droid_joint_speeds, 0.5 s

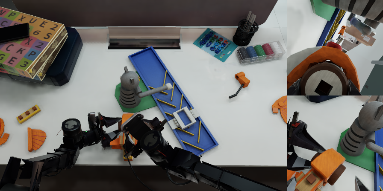R joints 60 85 61 -7 21 2, 281 44 188, 69 50 -51, 65 -75 13, 65. L joints -10 94 27 45 48 -96, 330 112 82, 47 -84 -27, 50 0 87, 51. Camera 5 1 938, 47 2 -88, 0 -100 -2

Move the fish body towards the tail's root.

[0.26, 0.36, 0.50, -0.67, 0.51, 0.90, 0.25, 0.00, 0.00, 0.00, 0.00, 0.00, 0.00, 0.88]
